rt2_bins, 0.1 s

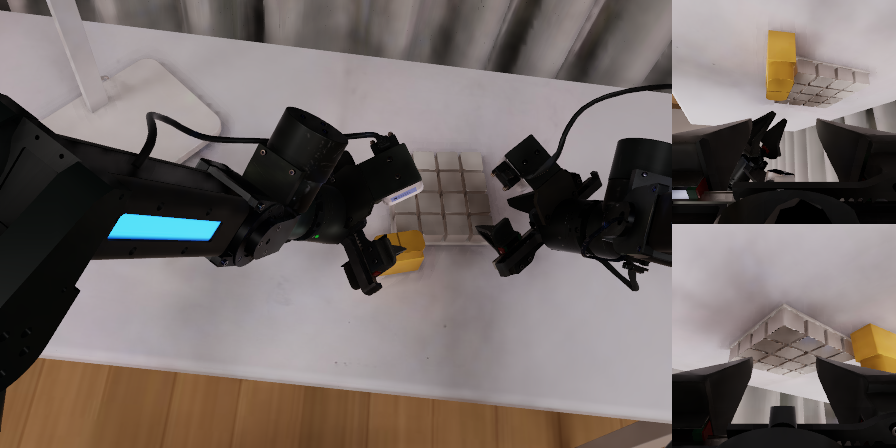R 392 -247 61, 48 43 -76, -67 75 0, 55. L 352 -99 104, 27 -71 -65, 94 35 1, 62. Camera 13 9 739, 47 -7 -88, 1 -100 9

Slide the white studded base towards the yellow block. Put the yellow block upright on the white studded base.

0 128 128 127 124 131 133 103 128 127 126 132 129 121 71
